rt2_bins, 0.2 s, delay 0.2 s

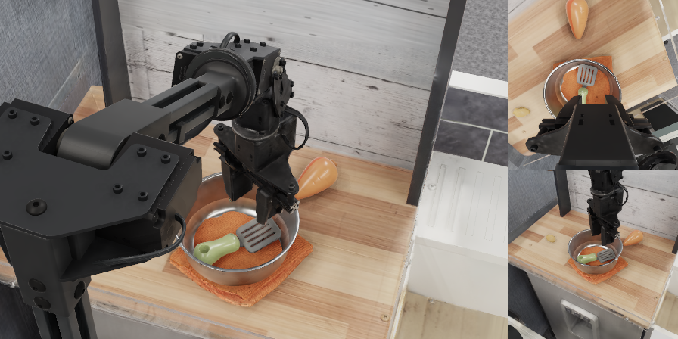R 280 -9 96, 0 0 -100, -48 -88 0, 29. Camera -170 -163 684, 62 21 -76, 32 -95 0

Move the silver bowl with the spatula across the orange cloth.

1 128 128 128 128 128 128 108
